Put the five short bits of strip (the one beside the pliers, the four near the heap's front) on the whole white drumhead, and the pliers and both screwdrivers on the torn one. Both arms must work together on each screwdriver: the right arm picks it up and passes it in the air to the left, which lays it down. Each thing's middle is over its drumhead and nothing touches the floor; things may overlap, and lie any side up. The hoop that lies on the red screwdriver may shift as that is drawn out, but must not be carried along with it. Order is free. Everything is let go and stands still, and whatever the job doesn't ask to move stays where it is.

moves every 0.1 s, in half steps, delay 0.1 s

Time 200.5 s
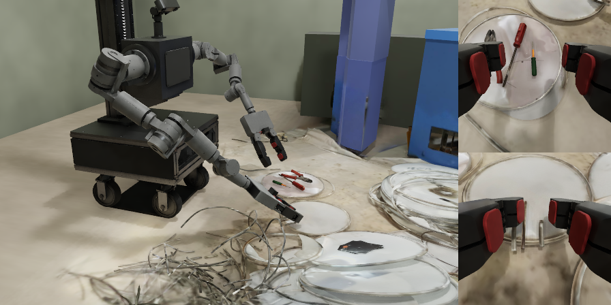C520 R571722664575561526532501405045e445606611 L562698766542579454424503435106e504579877

R424450508505496483500e393560396
R400464512507494478508e393554415
R383486518507494478507e404546441
R382520515509494478500
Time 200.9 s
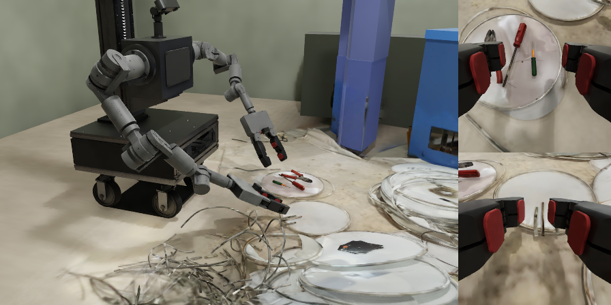C520 R550716669582546534537501407039e426618598 L562698766542579454424503435106e504579877

R390528507513494472500
R389522506511492473507
R387528487511496477507
R392520471508504482500
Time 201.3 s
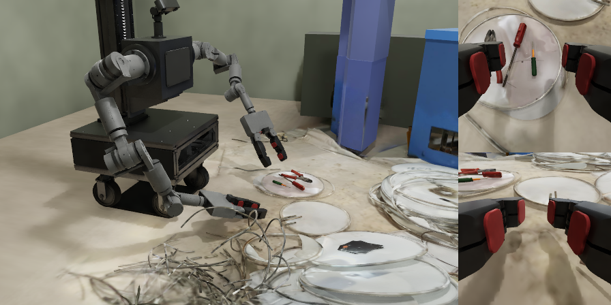C520 R530721666588529538540501408042e413626601 L562698766542579454424503435106e504579877

R394514466506508487500
R401510448502514495508
R408504439502520499506e432504471
R418500425503526503500
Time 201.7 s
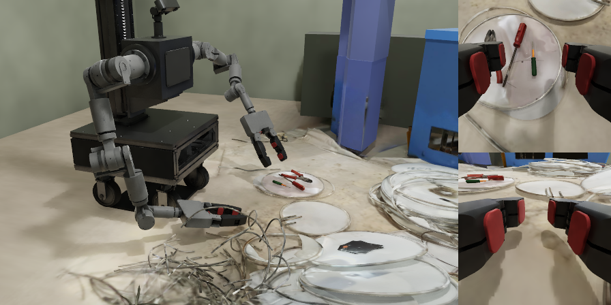C520 R509722658593523530531501405043e398631606 L562698766542579454424503435106e504579877

R424498417503530503500
R430500412508532504540
R439500407512534504540
R449498410514532503535
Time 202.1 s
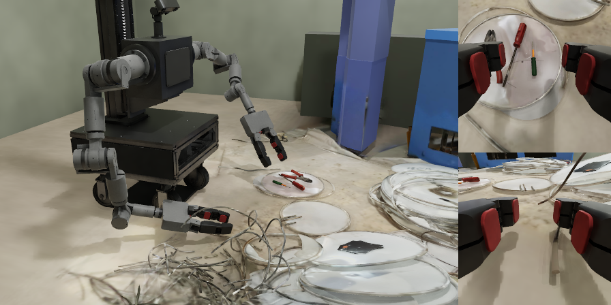C520 R494721635597524506504508400092e385631603 L562698766542579454424503435106e504579877

R453500415514532503529
R462500424514528503507
R470500434516522503500
R475500443514518503500
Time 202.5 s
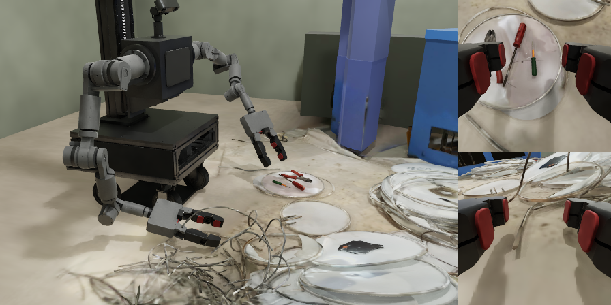C520 R488721621596526491486517402106e379630601 L562698766542579454424503435106e504579877

R480500445512516504500
R486502473507508502500
R494502496
R498502505
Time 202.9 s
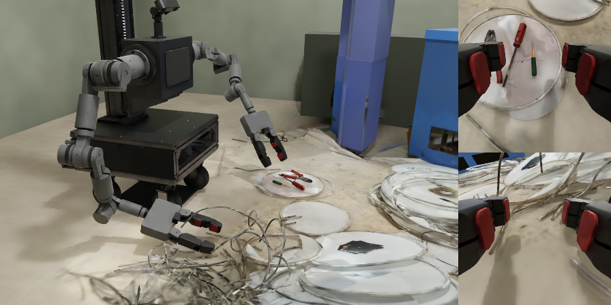C520 R485721611595528484478521405106e376629598 L562698766542579454424503435106e504579877

R498502505
R499502503
R499500503
hold
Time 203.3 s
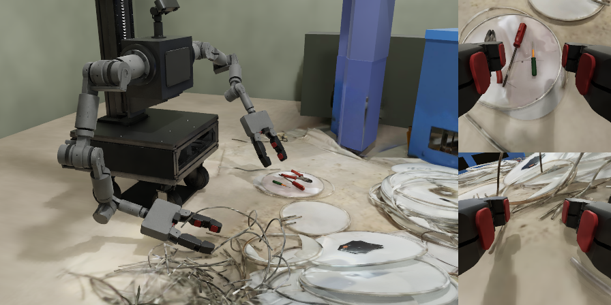C520 R485721612595528484478521405106e376629599 L562698766542579454424503435106e504579877

hold
R499506503
R497512503503502501500
R499512503
R501510502
